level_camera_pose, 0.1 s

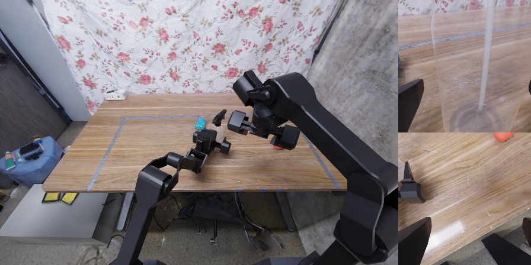R 186 387 348, 23 90 38, 88 -2 -48, 76. L 76 599 550, 44 24 86, 89 -1 -46, 86. Camera 644, -1 72 69, 100 2 0
R547597337523590538588498452076 L519650388544524586589499454086

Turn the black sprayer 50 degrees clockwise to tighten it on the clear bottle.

R547597337523590538587498452076 L519650386544524586589499454086
